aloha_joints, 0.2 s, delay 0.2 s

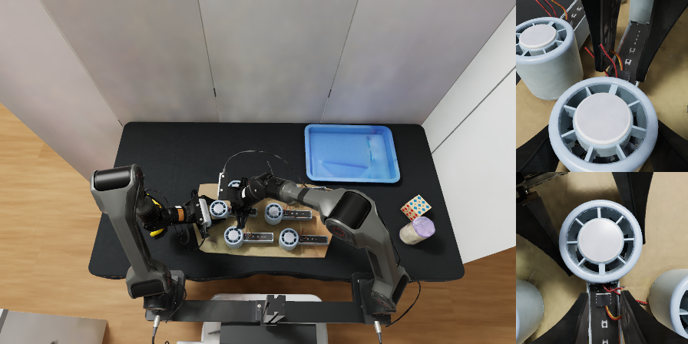R joints 53 124 -83 22 34 -51, 249 116 56, 3 43 -90, 100 -3 1, 20. L joints 11 122 -23 79 -60 8, 250 166 30, 30 -80 -52, -95 -32 -4, 59. Camera -110 30 1013, 46 1 -89, 2 -100 0
[0.192, 2.124, -0.409, 1.374, -1.044, 0.138, 0.59, 0.933, 2.165, -1.452, 0.380, 0.597, -0.889, 0.20]

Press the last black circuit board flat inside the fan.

[0.192, 2.123, -0.407, 1.373, -1.033, 0.134, 0.18, 0.933, 2.134, -1.441, 0.296, 0.650, -0.821, 0.19]
